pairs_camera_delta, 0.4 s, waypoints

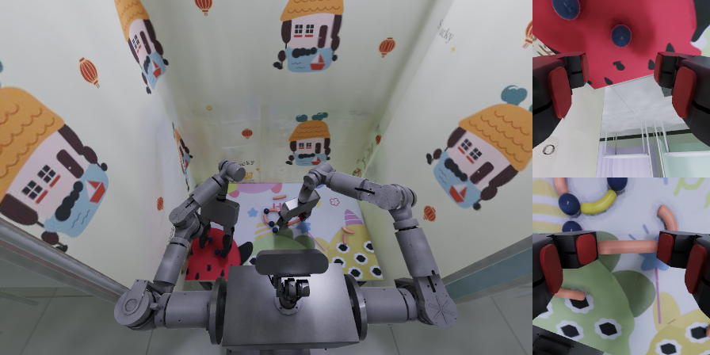R 142 251 1220, -6 53 85, 90 -33 27, 62. L -262 361 1110, -19 91 36, 91 30 -29, 106. Camera 1162, 0 -65 -76

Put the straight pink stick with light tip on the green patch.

R: position x=-61 y=+71 z=-26 rotation rx=+2.5 ry=-8.9 rz=-7.6 grip=-11 | L: position x=+0 y=+0 z=+0 grip=-1
